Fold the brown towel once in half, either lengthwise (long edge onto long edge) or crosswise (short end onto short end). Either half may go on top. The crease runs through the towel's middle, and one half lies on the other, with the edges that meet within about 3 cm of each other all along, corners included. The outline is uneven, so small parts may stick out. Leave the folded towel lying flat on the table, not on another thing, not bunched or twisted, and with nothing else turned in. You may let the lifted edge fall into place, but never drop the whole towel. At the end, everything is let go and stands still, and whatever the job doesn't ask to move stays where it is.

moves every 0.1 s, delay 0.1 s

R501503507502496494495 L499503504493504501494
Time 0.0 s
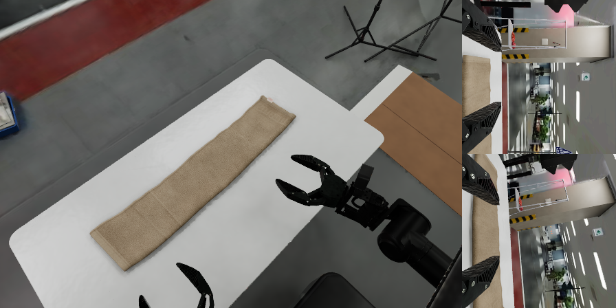C558 R533679352416505554554516583093e646666254 L456678282432494573574501568094e551666165

R502506514505492487495 L498506508486508502494
R504502521507491485490e531498553 L496503507484509504490e461493475
R503502521507491485492e532494558 L496503508484508504492e457492476
R502504519508490484489 L498504511484510504489
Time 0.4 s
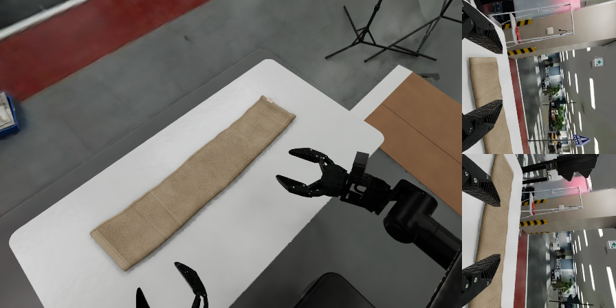C558 R534683358412520544545501589086e653665267 L455683285441510580580518557085e541664160

R502503519507490485492 L499503511485510503492
R502503520507491486489 L496503509485509503490
R502503521507491486492 L496502510485509503493
R503506521506491485490 L495503510485509504490
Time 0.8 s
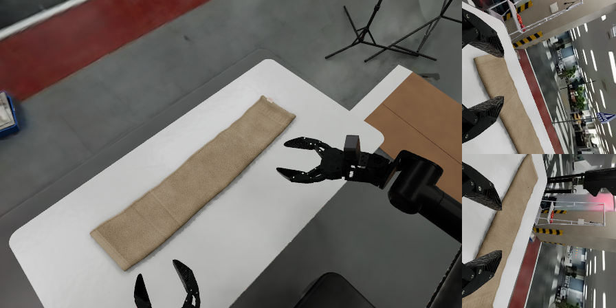C558 R535686364413535533530485594074e658662286 L454687288452528583587531539074e527662157

R503506522507491485492 L496503510485509504492
R502506521507491485490 L497504511484509504489
R502508520506491485492 L496503512485509504492
R501507520506491485490 L496503512485509504490
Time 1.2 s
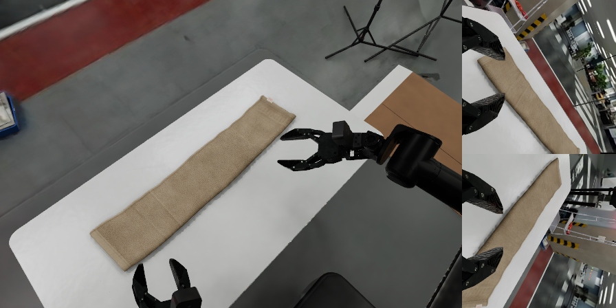C558 R536690372418552526512472595064e659656303 L453691291461546580589542519063e511660160

R502508520506491485492 L496505511485509504493
R502507520507491485490 L496504512485510504490
R502509520507491485492 L495507511484509503492
R501509520506491485490 L494506511484509503490
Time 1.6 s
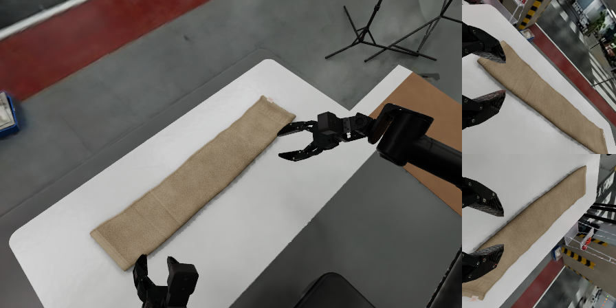C558 R538694379428567520492464593053e656648318 L453695294470563572588547496053e495655168

R502509521506491485492 L495506512485509504492
R502507521506491485490 L493507512485509504490
R501508521506491485492 L495509511484509503492
R500508521506491485495 L493508511484509504495
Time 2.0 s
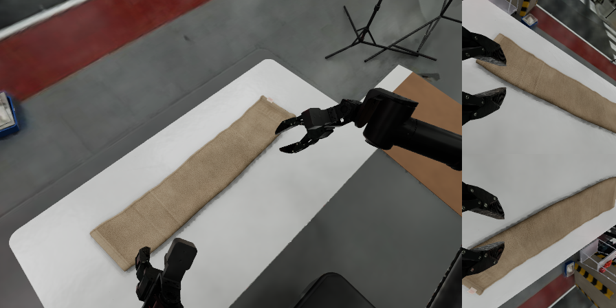C558 R539699386443580517471461588043e649642329 L452700298476578559585546474042e481649180

R500508520506491486500 L494508511484509504500
R500509521506490486500 L493509510484509504500
R500510520506491485500 L494509512484509504500
R500509519505492487500 L494509511485509504500
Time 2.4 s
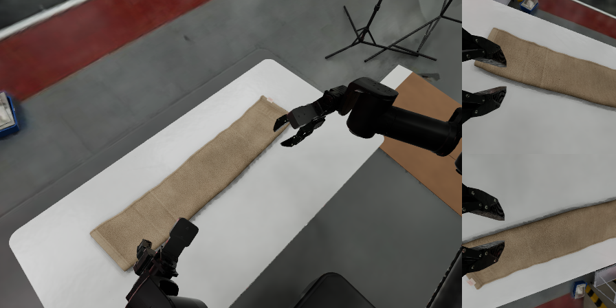C558 R541705394460590518451463579041e640638336 L450705301480589541578540452040e473642193

R498507514504493489500 L495507510488508503500
R500506513504495491500 L494505507491505503500
R497502506502497496500 L496502504495502502500
R499502506501497496500 L498502504496503501500
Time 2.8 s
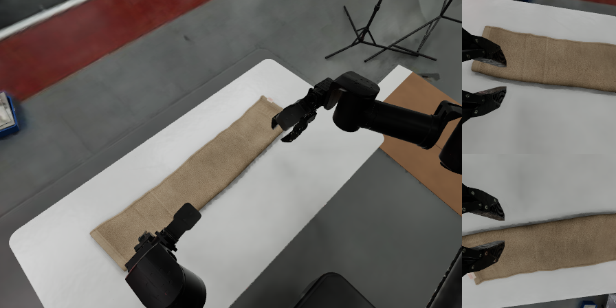C558 R541707398469593519441466573041e632637339 L449708303480593531573536441040e470637204

R501504506502497495500 L498504503495503501500
R500504506502497495500 L497504504494503501500
R500504505502497495500 L498504504494503501500
R500504507502497495500 L497503504495503502500
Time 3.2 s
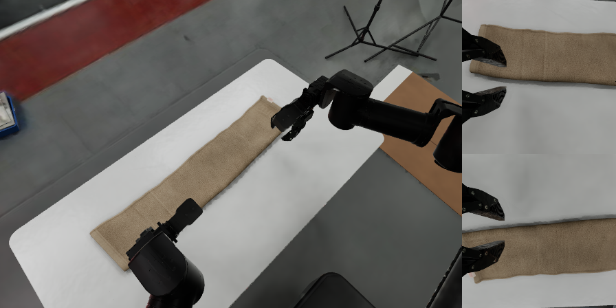C558 R542709401476595520436468570041e629636340 L449710304480595524570531435040e470635208

R499504506501497496500 L498503503495503501500
R499502504 L498502502497501501500
L497499502
hold
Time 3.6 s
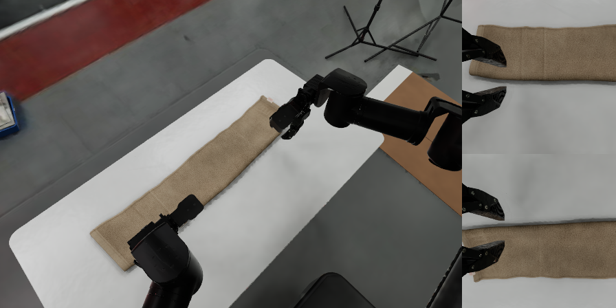C558 R542710402478595521433470568041e626635340 L448711305479596520568529432040e470634212

hold
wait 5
R499503501 L499503501
R498505502 L498505502
R497505502 L499506502
